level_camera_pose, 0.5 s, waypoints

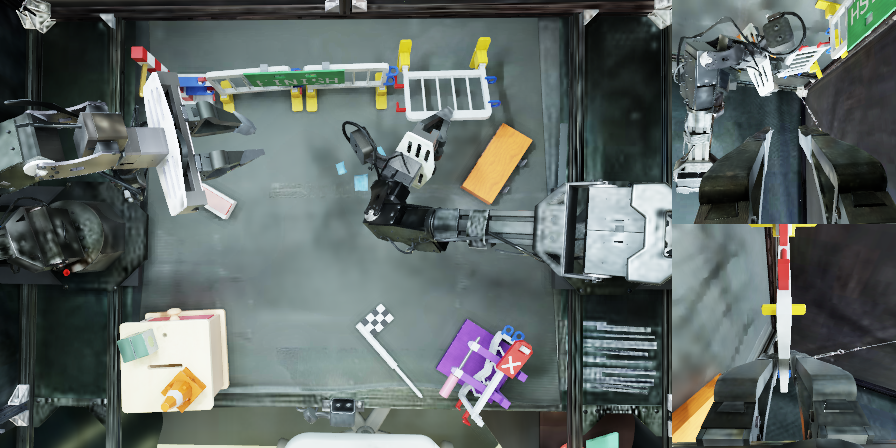R 163 743 192, 49 28 82, -1 -94 33, 8. L -115 536 111, 72 68 15, -26 7 96, 19. Camera 853, -3 100 2, 100 3 0
R541686298549528582499406533008 L471634278572568515474507596019

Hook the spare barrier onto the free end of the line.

R539686298549529582498406534000 L473637278570570513474508596020
